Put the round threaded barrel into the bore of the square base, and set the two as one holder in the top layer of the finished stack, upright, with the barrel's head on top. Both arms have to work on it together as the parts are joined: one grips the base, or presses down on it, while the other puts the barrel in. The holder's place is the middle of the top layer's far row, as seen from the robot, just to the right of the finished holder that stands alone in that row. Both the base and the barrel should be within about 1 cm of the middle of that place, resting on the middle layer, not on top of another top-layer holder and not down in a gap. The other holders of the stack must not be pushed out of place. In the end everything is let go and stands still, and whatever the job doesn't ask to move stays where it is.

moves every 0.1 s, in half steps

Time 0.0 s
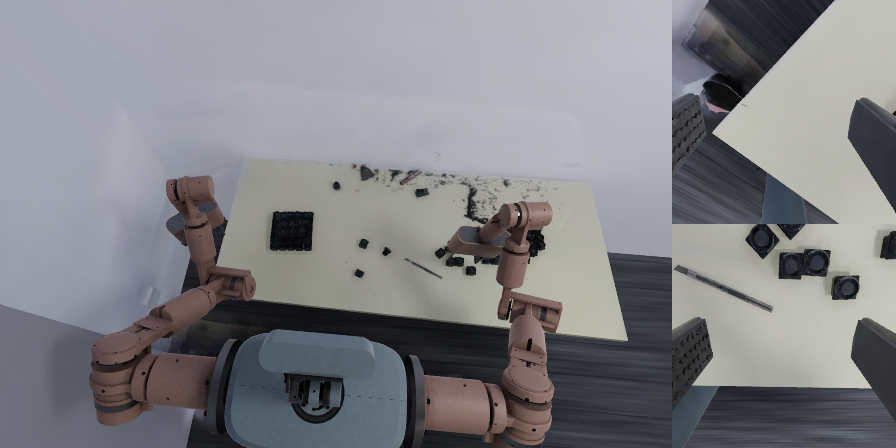C564 R607782354498600503599502489082e623750306 L402786371499600502580500559082e421752324

R476502499502490501500 L530496507503512500500
R450504498506482502500 L561492512503524500500
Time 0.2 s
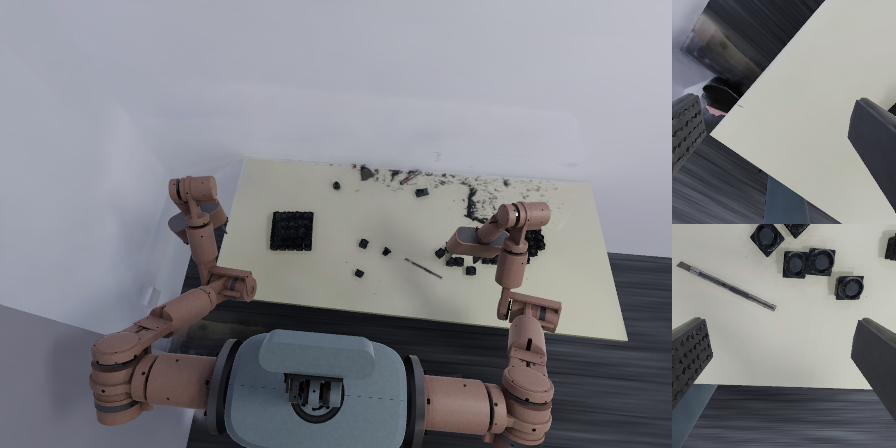C564 R604782354498600504600503493082e622750306 L405785373499600504584499555082e422752324

R422506498509472504500 L594488517503536500500
R405506497510464503500e484508498 L615486522504544498500
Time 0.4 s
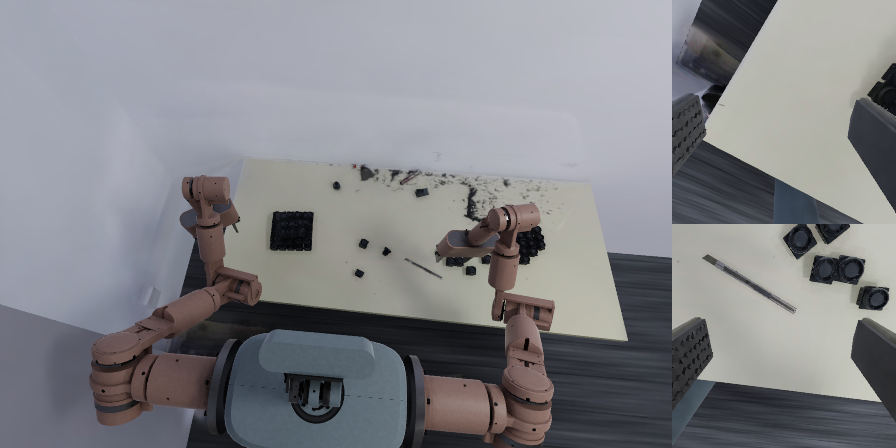C564 R598783354496600506600504501082e619752306 L412784374499600505589498546082e426751324

R399506496510462503500e488502499 L624484524506548499500e531488498
R402506495513462502500 L622484523506548502500e516490505
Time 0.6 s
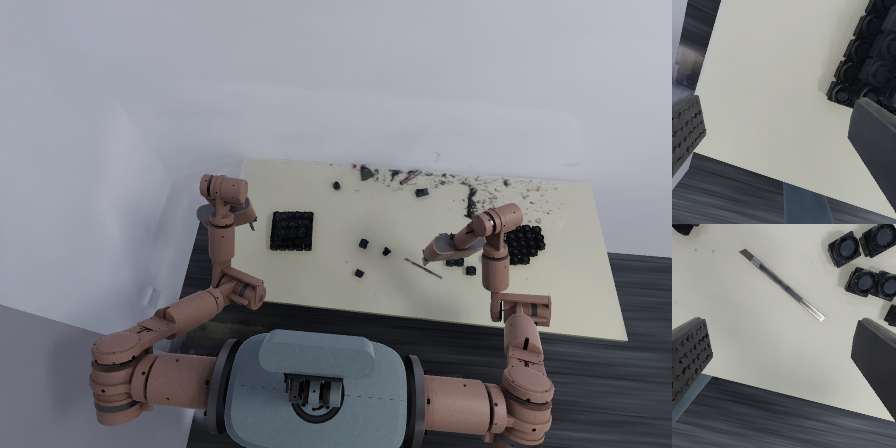C564 R588784353494599509599504515082e618752306 L426782377501600507595497530082e429750323

R400506498513464502500 L618486522506548502500
R396508496513462502500 L618484525506548502500
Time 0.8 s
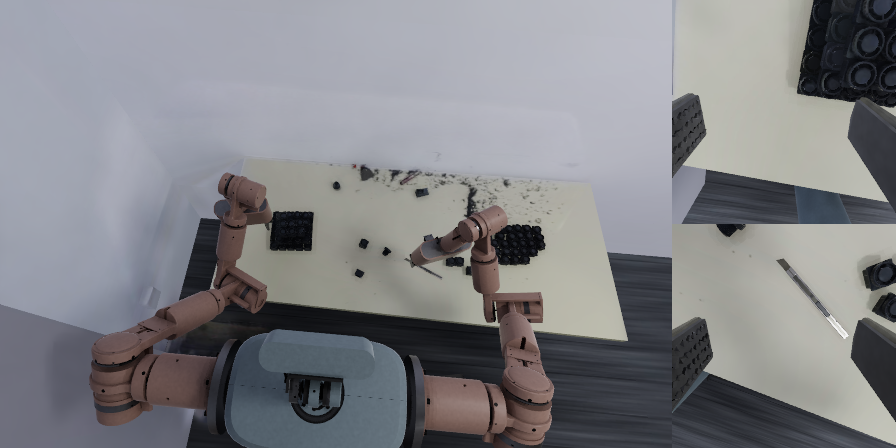C564 R577784353492599513596504529082e614753306 L438781379502600509599497512082e431749324

R396506496513462502500e480496507 L619482523506548502500
R399506496513464499500e482492511 L618482525508548503500
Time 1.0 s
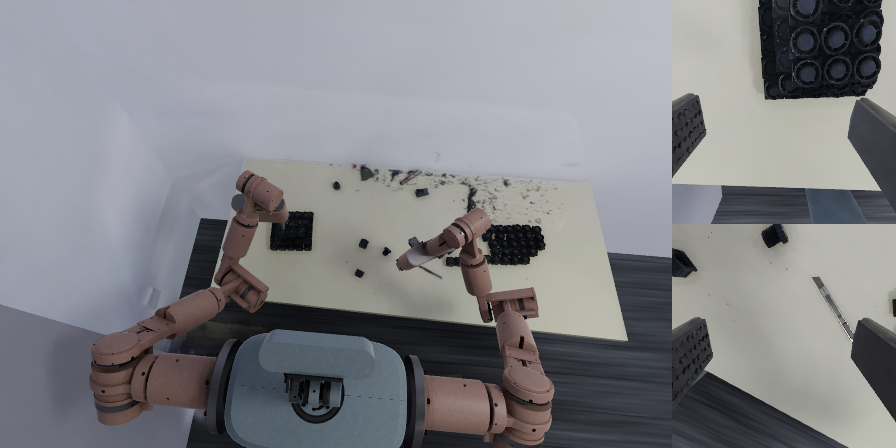C564 R566785352489598516591503542082e611753306 L451779382503599511600498493082e432746326

R425502497511472498500 L587488519505534504500
R447502498507482500500 L558490513503522502500
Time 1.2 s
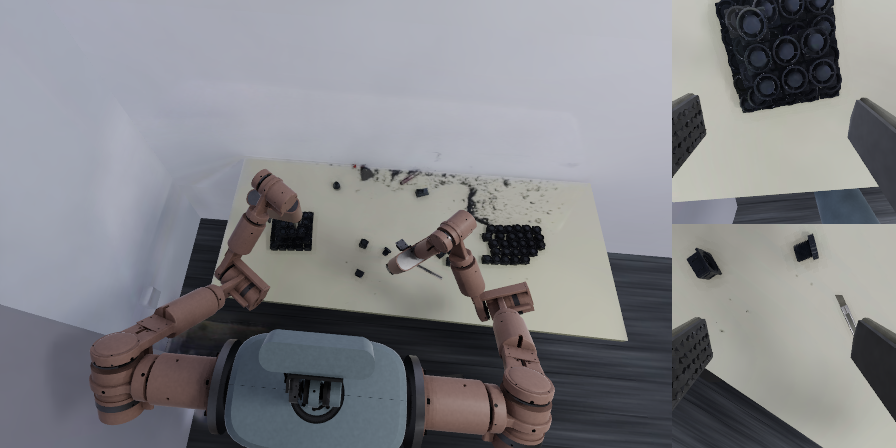C564 R556786352488597519585501553082e608753307 L463778384504599513597499477082e433742329

R473500500504492501500 L527494507502510501500e491486516
R491500498e506496502 L506498502e490494510
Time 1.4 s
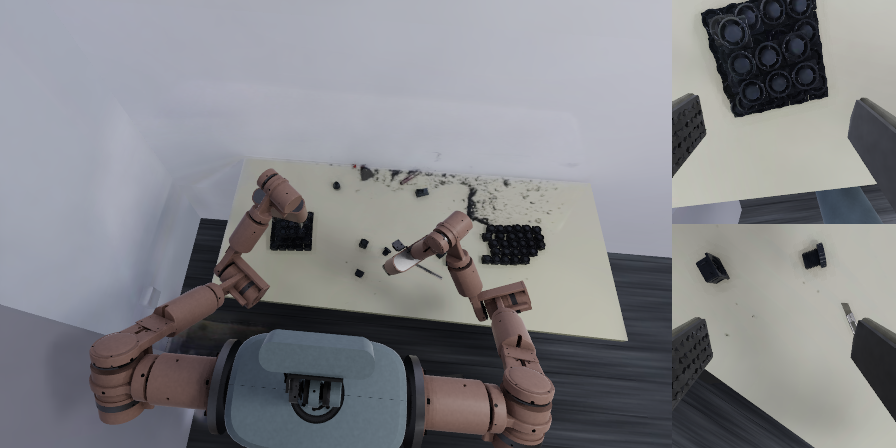C564 R554786352487597519584500554082e608753308 L466777385505599513597499474082e432741330

R499500502e509496502
hold
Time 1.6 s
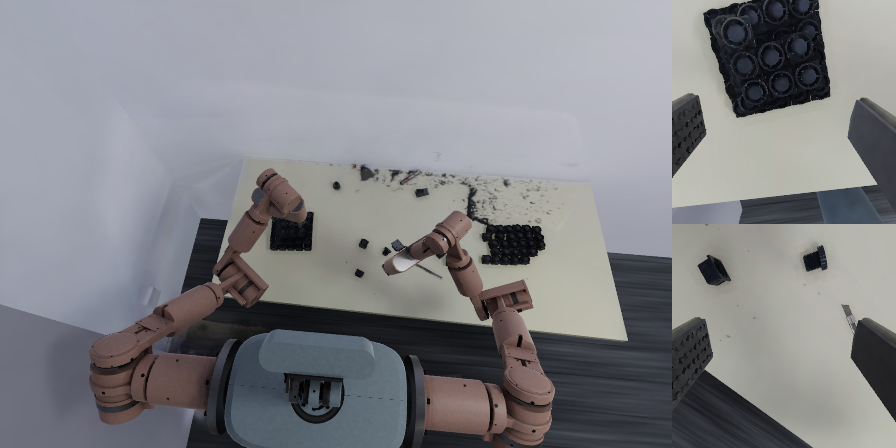C564 R554786352487597520584500555082e608752308 L466777385505599513597499474082e432741330

hold
hold
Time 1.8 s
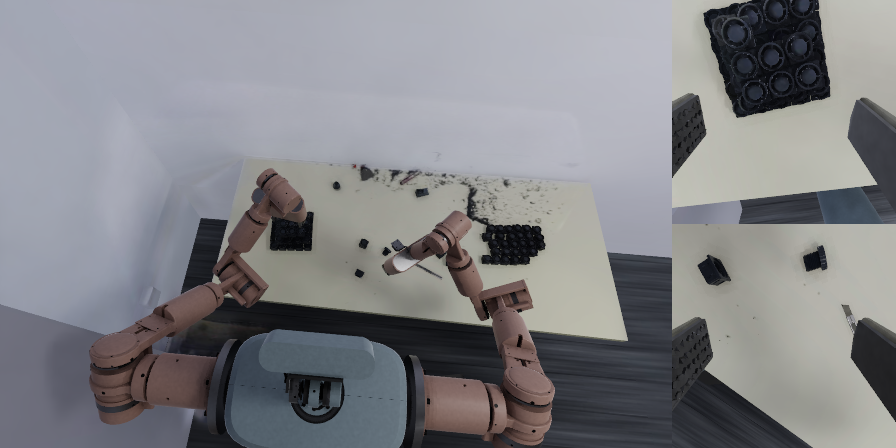C564 R554786352487597520584500555082e608752308 L466777385505599513597499474082e432741330

R502506511495512504465 L526500482504504498466
R502512524488526506465 L550502465509508494466
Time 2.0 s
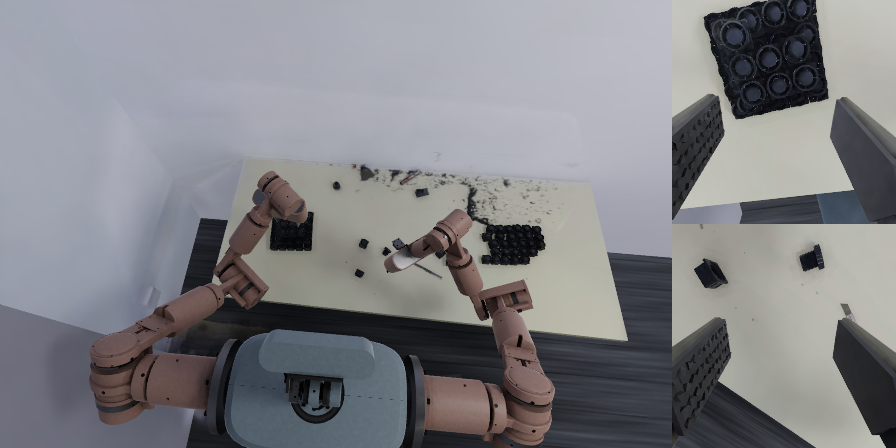C564 R555787354487598518587503549055e607752308 L468777383505599516596499473056e433742329

R503520537482540507487 L577510445514514491487
R502524544480550507500 L593516434518516489500e500548463
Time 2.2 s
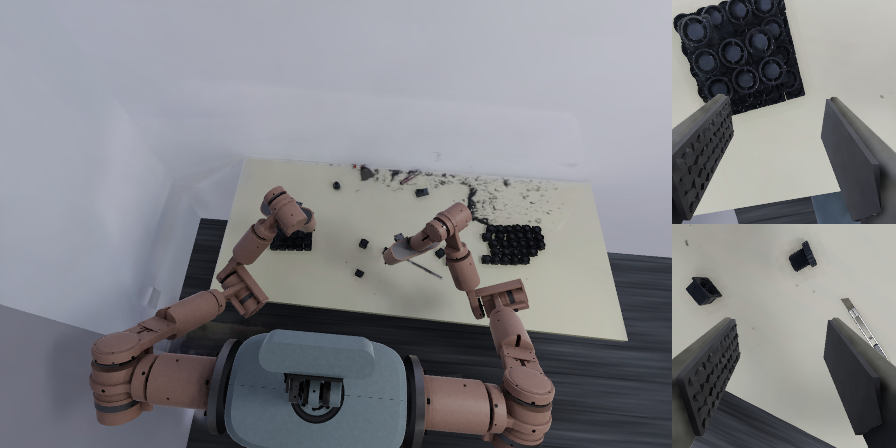C564 R555790358487598513594508533049e604752309 L477777377510597522595497469049e434747325

R501526546478552506500 L595526428518518489500
R500528544476552505500e469482522 L593532427520518490500
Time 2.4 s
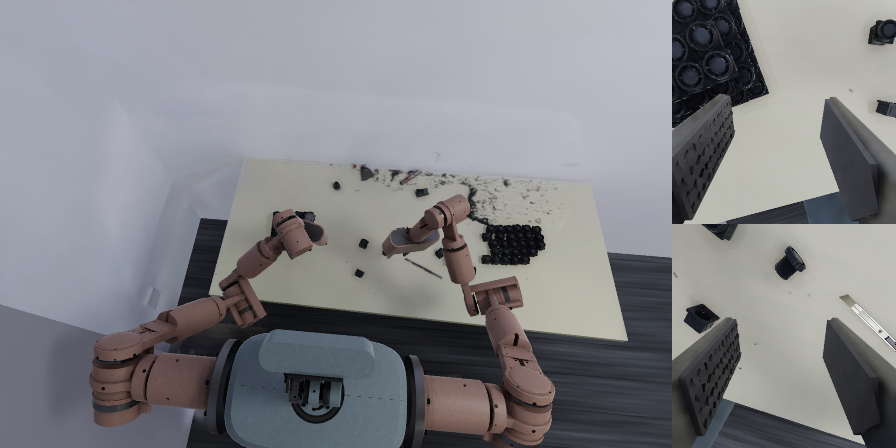C564 R556793362487599507599512512048e601751311 L487780370516595528593496462049e434752320

R500528544478552503500e468476524 L590544427520516490500
R502528544479552502500 L588550428520516490500e480550456
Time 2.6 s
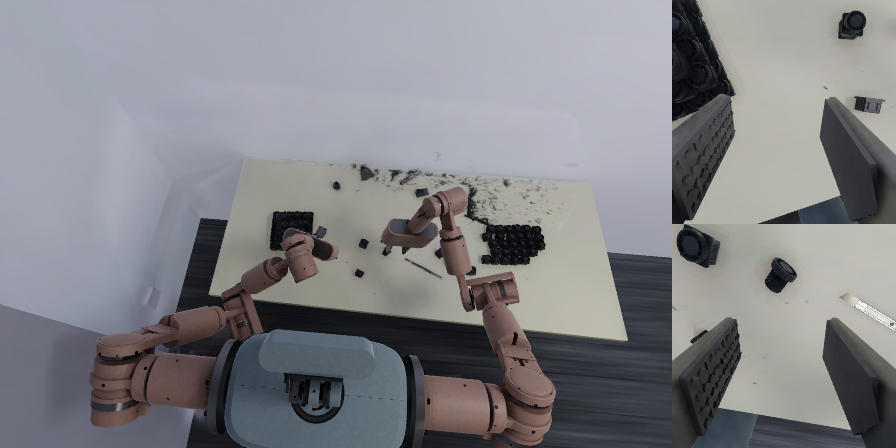C564 R556795366487599503599513497048e598749313 L495783365520592533591496458049e435757315

R501532543477552501500 L584558430522516491500e475548457
R499532542477552501500 L574566436523518492500
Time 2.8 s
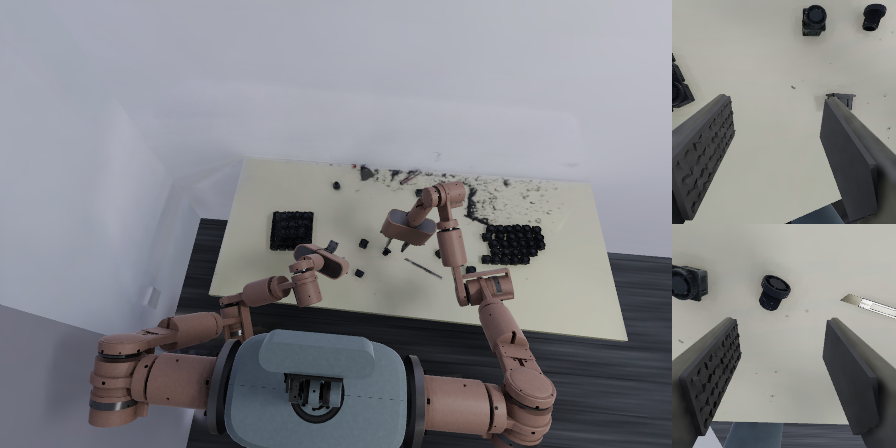C564 R557800372487599495595511470048e593745317 L507790356528587541587495451049e433763307

R497534538477552498500 L572578439520516493500
R498538536478552496500 L573586442520512493500
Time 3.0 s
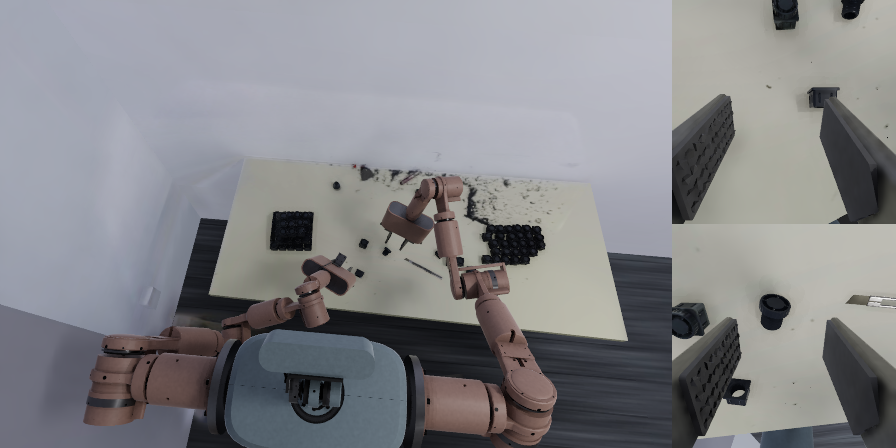C564 R557804376487599489587507450048e589740320 L514798351532582547584498446049e434770293

R497532525484542495500 L556578457515508493500
R494526515486532495500 L540570472511506495500
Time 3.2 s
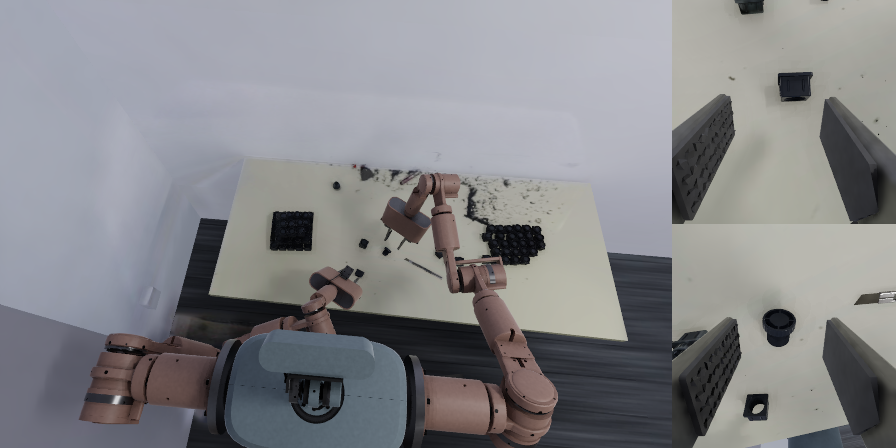C564 R557807377487598487580503440048e586736322 L519805347535580549582499443049e434774282

R494520508492516497500 L523544492507504498500
R498516503 L512520501
